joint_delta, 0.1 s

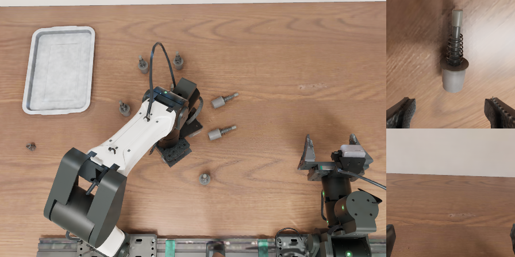R joints 0 2 1 -6 1 -2, 239 -257 176, 99 -4 -10, -3 -100 5, 96. L joints -29 101 68 -64 -2 22, 246 129 67, -10 11 -99, -77 -63 0, 56. Camera 28 39 888, 32 2 -95, 0 -100 -2

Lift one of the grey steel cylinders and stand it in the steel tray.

L495526509501494497499
